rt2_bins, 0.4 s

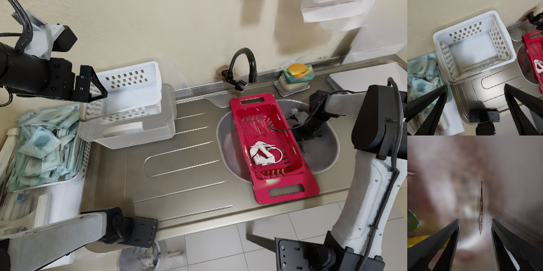R 437 -346 37, 1 -5 -100, 31 -95 5, 53. L 269 321 466, 47 1 -88, -1 -100 -2, 98. Camera 49 3 716, 47 11 -87, 13 -99 -6

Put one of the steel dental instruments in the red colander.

0 128 128 125 128 128 128 118 128 128 128 128 128 128 0
